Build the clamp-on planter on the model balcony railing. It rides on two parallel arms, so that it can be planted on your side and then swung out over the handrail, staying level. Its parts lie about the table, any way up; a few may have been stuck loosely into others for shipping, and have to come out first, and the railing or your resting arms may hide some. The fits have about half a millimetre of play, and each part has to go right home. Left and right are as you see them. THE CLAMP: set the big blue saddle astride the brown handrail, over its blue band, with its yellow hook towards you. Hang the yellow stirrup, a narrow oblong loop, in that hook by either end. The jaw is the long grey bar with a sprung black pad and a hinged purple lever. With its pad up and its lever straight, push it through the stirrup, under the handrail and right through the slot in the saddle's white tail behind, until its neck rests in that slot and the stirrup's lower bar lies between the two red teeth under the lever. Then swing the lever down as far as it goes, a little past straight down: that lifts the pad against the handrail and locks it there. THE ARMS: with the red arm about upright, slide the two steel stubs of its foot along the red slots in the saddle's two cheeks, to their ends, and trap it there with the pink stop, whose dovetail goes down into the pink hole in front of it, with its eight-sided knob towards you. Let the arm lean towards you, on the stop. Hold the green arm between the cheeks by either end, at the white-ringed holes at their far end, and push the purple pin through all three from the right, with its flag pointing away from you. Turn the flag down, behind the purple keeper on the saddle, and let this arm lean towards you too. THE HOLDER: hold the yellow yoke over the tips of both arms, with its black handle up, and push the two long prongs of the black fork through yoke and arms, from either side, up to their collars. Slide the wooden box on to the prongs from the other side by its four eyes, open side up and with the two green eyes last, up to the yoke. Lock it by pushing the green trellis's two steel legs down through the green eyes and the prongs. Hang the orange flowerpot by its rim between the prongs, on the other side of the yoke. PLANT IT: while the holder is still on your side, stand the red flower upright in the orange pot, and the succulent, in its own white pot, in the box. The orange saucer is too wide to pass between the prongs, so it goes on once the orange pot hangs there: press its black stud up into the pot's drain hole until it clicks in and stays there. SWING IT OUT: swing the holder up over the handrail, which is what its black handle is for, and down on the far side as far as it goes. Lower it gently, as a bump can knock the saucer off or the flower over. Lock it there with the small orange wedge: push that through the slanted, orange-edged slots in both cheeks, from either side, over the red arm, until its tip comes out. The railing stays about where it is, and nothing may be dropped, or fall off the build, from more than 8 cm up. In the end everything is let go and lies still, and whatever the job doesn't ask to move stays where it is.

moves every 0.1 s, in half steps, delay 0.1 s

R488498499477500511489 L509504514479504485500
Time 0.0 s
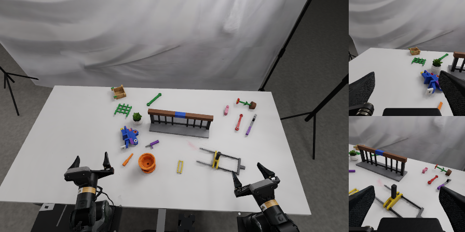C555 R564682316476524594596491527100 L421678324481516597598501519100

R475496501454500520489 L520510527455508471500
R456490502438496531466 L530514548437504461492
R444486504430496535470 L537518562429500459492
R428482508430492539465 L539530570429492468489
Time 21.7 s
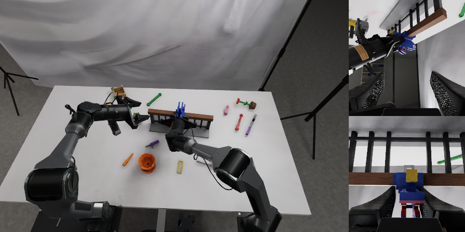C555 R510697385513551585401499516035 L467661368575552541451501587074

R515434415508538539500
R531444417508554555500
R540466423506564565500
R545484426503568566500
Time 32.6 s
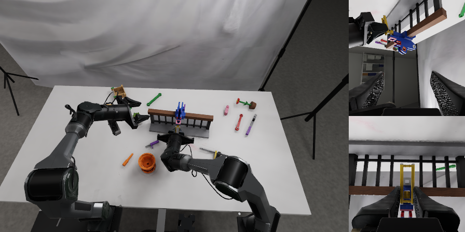C555 R507703370513549586401500515021 L467661368575552541451501587074

R501502513
R503506515
R504508517
R506510520
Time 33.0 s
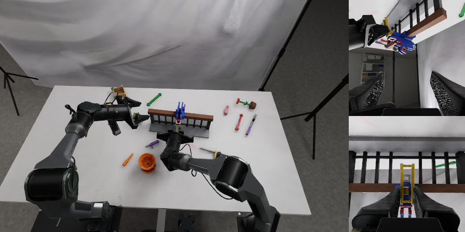C555 R506702371513547587401499515021 L467661368575552541451501587074

R500500500500500500490
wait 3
R502508500
R504514501498502498490
R504514501
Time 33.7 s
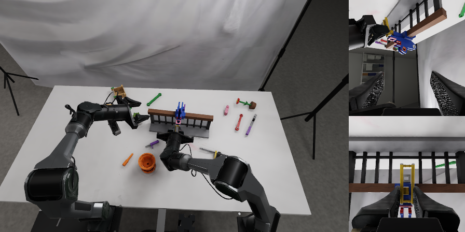C555 R506702371513547587401499516021 L467661368575552541451501587074

R503512495
R503514488
R500514490
R502514492
R501514494
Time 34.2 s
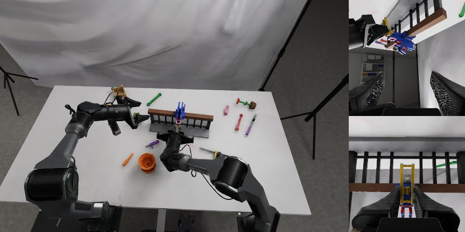C555 R506702371514547587401499516021 L467661368575552541451501587074

R503514495
R503514497
R503514497
R503512497
R503510497
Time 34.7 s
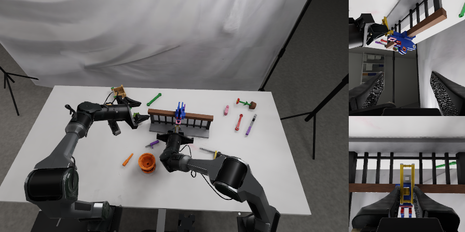C555 R506702370514547587401500516021 L467661368575552541451501587074

R502506498
R502504498
hold
hold
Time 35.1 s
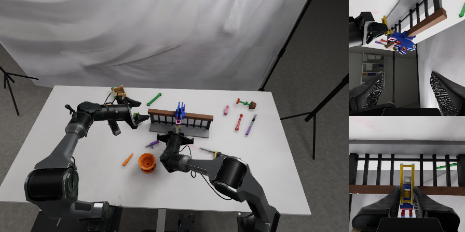C555 R507703370515547587401500516021 L467661368575552541451501587074

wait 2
R501502506
R502502511500502500490
R501502513
R500498516
R502494519
R501494521
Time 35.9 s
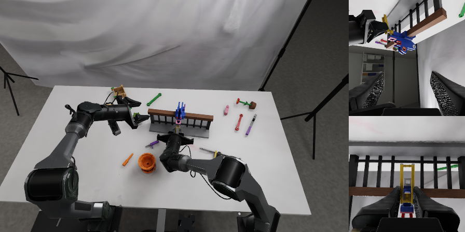C555 R507705371515548587401501517021 L467661368575552541451501587074

R501494523
R499494522
R498498520
R498500518
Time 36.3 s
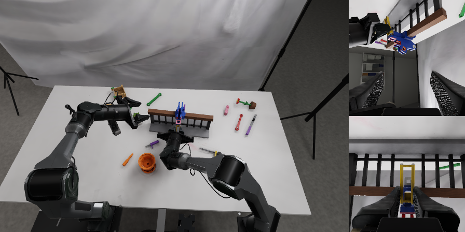C555 R507704373516547587402500518021 L467661368575552541451501587074

R499506514
R498508510
R498510508
R498514508
